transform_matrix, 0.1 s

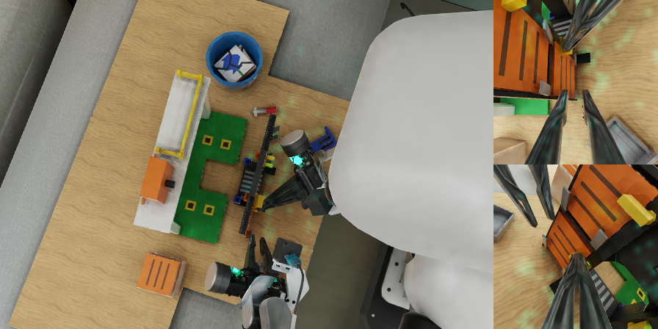R 207 27 76, 68 69 -25, 71 -52 48, 0. L 197 86 80, 31 -69 -66, -93 -8 -35, 15. Camera 202 130 955, 6 -17 -98, -94 -34 0
right matrix: -0.204 0.708 0.676 0.207 0.506 -0.515 0.691 0.027 0.838 0.483 -0.254 0.076; gripper: 0.000
left matrix: -0.189 -0.933 0.305 0.197 -0.721 -0.079 -0.689 0.086 0.667 -0.350 -0.658 0.080; gripper: 0.015

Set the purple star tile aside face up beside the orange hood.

right matrix: -0.202 0.709 0.676 0.205 0.509 -0.514 0.690 0.025 0.837 0.483 -0.257 0.076
left matrix: -0.190 -0.936 0.295 0.196 -0.748 -0.057 -0.661 0.096 0.636 -0.346 -0.690 0.087; gripper: 0.017
